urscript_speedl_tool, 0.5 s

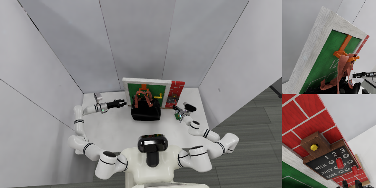R 266 1190 540, -19 64 74, 87 46 -18, 19. L -155 1047 515, 88 30 37, 48 -45 -75, 36. Camera 1371, -2 87 49, 100 2 0

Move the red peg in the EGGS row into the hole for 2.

speedl(in_tool([-0.035, 0.047, 0.012, -0.08, 0.01, -0.34]), a=5) # right
rq_move(175) # right
speedl(in_tool([0.000, 0.000, 0.000, 0.00, 0.00, 0.00]), a=5) # left
rq_move(100) # left
